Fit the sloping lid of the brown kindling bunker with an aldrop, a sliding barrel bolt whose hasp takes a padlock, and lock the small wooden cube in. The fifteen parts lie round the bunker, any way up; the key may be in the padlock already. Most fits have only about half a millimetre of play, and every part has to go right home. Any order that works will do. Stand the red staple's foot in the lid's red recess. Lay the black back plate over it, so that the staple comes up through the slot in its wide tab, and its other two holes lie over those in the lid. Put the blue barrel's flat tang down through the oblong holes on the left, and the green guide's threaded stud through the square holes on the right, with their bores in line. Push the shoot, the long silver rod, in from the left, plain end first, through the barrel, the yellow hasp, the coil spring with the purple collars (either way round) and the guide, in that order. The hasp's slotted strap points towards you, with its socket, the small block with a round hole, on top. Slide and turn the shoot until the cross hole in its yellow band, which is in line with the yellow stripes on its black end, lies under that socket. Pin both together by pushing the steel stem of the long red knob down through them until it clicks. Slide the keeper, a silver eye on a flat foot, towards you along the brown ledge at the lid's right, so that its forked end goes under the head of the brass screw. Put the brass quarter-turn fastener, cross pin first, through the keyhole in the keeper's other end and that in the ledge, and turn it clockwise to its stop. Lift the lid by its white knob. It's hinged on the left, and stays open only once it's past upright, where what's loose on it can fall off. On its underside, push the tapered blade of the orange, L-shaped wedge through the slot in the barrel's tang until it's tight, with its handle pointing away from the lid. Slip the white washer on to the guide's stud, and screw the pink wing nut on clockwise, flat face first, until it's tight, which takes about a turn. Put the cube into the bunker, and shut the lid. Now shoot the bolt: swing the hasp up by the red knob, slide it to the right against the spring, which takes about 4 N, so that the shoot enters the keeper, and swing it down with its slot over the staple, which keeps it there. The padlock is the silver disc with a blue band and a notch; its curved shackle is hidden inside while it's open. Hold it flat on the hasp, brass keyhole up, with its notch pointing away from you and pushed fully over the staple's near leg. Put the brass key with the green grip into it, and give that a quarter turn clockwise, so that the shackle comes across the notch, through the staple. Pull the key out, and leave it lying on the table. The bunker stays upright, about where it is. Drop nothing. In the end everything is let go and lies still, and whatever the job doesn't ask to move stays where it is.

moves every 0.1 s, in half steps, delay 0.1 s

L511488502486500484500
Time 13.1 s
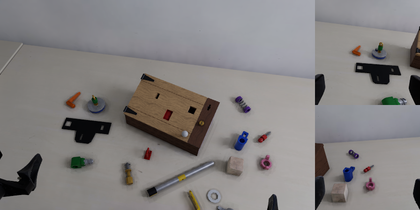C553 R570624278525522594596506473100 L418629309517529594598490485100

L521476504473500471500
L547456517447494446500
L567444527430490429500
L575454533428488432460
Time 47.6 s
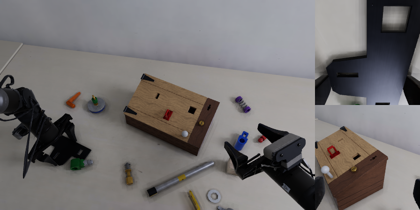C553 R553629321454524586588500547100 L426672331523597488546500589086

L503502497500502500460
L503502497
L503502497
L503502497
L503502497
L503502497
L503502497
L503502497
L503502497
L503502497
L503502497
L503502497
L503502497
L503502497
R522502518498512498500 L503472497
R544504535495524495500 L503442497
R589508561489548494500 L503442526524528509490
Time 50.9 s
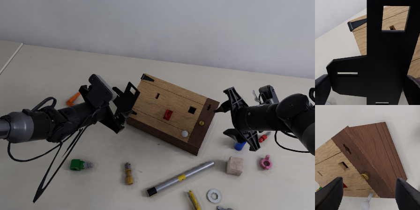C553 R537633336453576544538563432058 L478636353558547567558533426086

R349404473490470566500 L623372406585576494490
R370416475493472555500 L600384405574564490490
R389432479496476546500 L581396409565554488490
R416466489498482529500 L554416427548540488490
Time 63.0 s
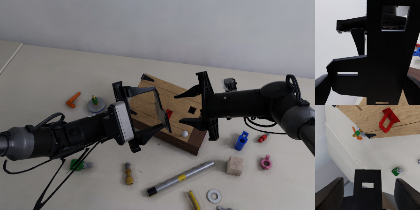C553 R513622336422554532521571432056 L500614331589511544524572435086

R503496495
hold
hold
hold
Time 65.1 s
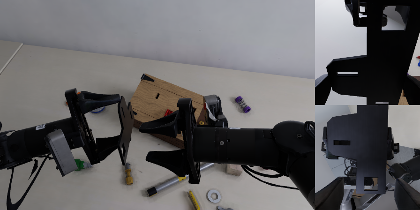C553 R494594297405527519517589458056 L483598313596496528515590459086

R495510507
R495510505
R497508503
R498504502
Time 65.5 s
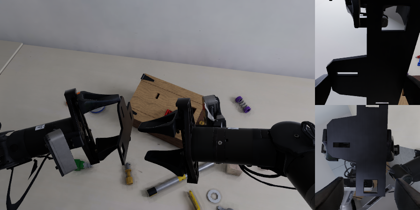C553 R493595298406526520516589457056 L483599313596496528515590459086

hold
hold
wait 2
R482504502
R466508503502500500500
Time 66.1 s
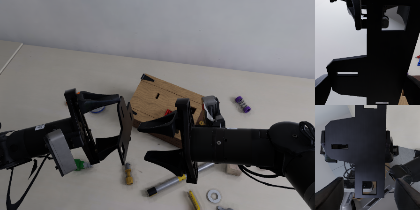C553 R493595298406526520516589457056 L483599313596496528515590459086

R459510507
R461510510
R467506509
R469504509
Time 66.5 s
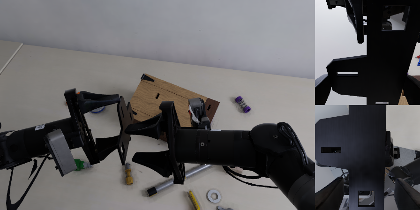C553 R486598299406527519517588456056 L483599313596496528515590459086

R479498509
R489492506
R497490505504500501460
R497490503502500502460
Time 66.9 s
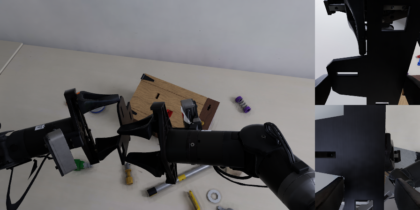C553 R484598300406527520516589457044 L483599313596497528515590459086

R498496500502500500460 L502496502
R498496500502500500460 L500496502
R498496502502500500460 L500496502
R498496502 L500496502
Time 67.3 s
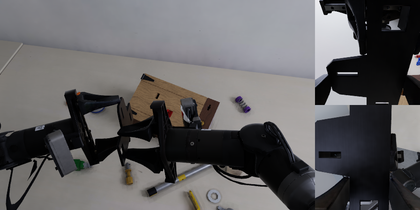C553 R484598300406527520516589457044 L483599313596497528515590459086

R498496500 L500496502
L501498504
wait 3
L500498502498500498514
L500498502498500500508
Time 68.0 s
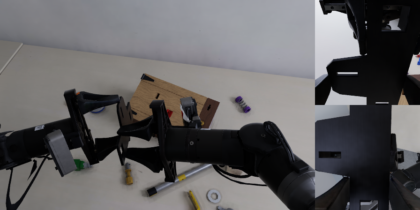C553 R484598300406527520516589457044 L483599313596497528515590459086

L500500502498500500506
L500504500
L500506498
L500506498
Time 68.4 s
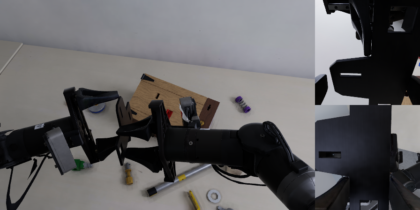C553 R483598300406527520516589458044 L483598313596496528516589458094

L484506493
L469508490
L458508484
L453508481
L461510480
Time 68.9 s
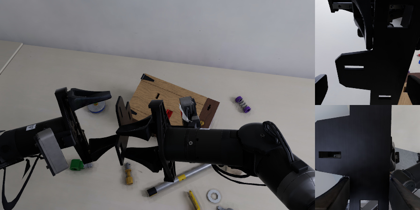C553 R483598300406527520516589458044 L478597313596495529517590459094

L469514480
L482512483
L491512488
L496510491
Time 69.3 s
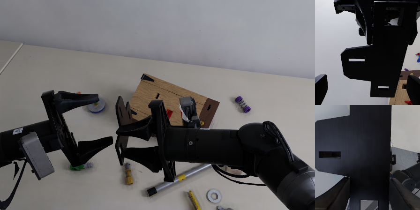C553 R483598300406527520516589458044 L474597311596495528517590459094

L498510492
L498510492
L498510492
L499510494
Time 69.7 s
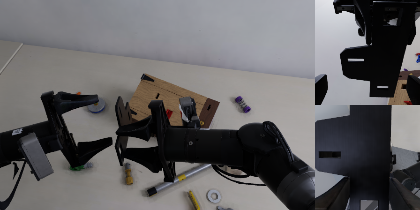C553 R483598300406527520516589458044 L474598311596496528516590459094

L499506496
hold
hold
hold
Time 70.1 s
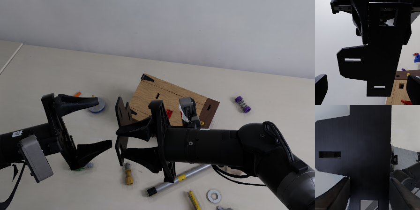C553 R483598300406527520516589457044 L474599310596496528516589458094

hold
L492512518485494499500
L486524538471488496500
R499512504512492487490 L470548568443478492500
R498526509524484477490 L457572593422472490500
R501548522546470455490 L441588609407464485500
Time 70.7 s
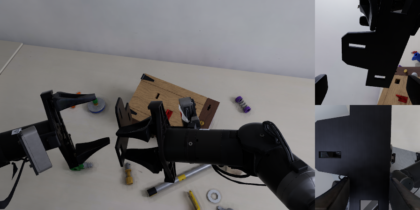C553 R483600300406530518522590461044 L470603317593500536523577441093

R505566532563458441490 L432596613402458482500
R516576546573450431490 L428592601408458479500
R528582555576446426490 L427588591413458476500
R540580571576444424490 L432576576426462477500
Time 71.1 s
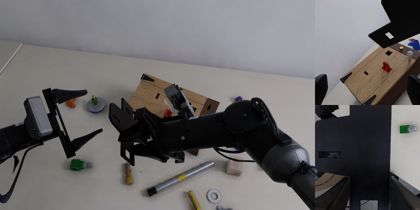C553 R486611306418556511556583502044 L459619333584514552545534418093

R550576581575444422490 L440566562438466478500
R561566595573442421490 L453550547456472485500
R568560606573442419490 L465538536467478489500
R577546619570442417490 L479522525480486494500
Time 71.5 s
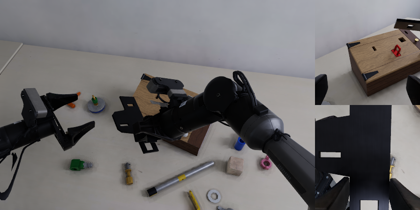C553 R495623319444582514575543550044 L451627339578522559560505420093

R580536626568442416490 L486512519489492498500
R581520632562446419490 L491506516496496501500
R579508630557448420490 L493506516
R569504612546460437490 L495508513
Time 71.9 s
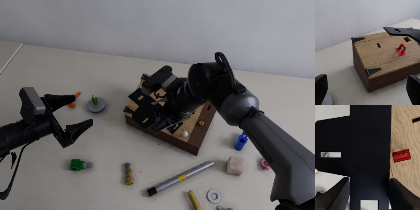C553 R508630338477593529562490578044 L450628340576523560562501421093

R559506596536470449490 L496508511
R541514569525482472490 L496506509
R526516554518492488490 L497502507
R519512541514498497490
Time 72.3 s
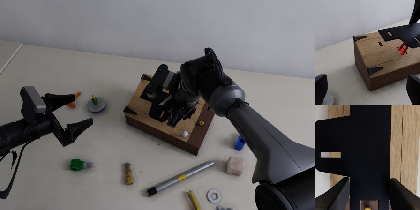C553 R516634348492593537546471584044 L450629342576524560562501422093

R515512534512500499490
R510506527510500500490
R505500522510498500490
R502496520508498500490
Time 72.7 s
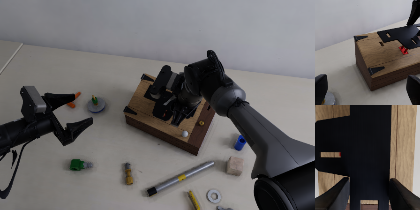C553 R517636350492592538546470583044 L450629342576524561562501422093

R502494518508500500490
R502492518508500500490
R502492518508500500490
R501492516508500500490
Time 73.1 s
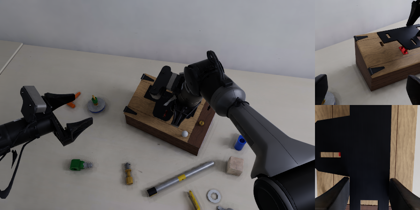C553 R518636350492592539545469583044 L450629342576524561562501422093

R501492512506500501490
R500494508
R501496504
hold
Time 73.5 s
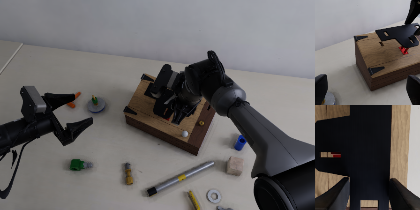C553 R518636352492591541545467583044 L450629342576524561562501422093

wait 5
R501508504504500501490
R504516507506498501490
R505520505
R506518501
